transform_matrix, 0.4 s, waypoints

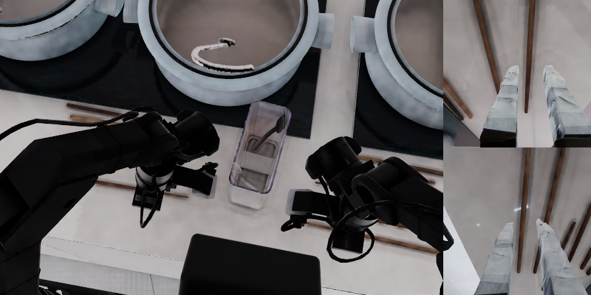R 232 -162 60, 1 -6 -100, 100 -2 1, 24. L 238 180 44, 0 17 -98, -100 -2 0, 24. Camera 58 16 884, 31 6 -95, 19 -98 0
right matrix: 0.024 1.000 0.011 0.232 0.998 -0.023 -0.061 -0.162 -0.061 0.012 -0.998 0.060; gripper: 0.024
left matrix: 0.018 -1.000 -0.001 0.238 -0.985 -0.018 0.173 0.180 -0.173 -0.002 -0.985 0.044; gripper: 0.024

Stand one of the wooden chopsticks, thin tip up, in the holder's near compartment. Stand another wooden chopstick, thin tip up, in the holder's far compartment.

right matrix: 0.029 1.000 0.000 0.231 0.986 -0.029 -0.165 -0.171 -0.165 0.004 -0.986 0.044
left matrix: 0.018 -1.000 0.000 0.238 -0.985 -0.018 0.172 0.180 -0.172 -0.003 -0.985 0.044
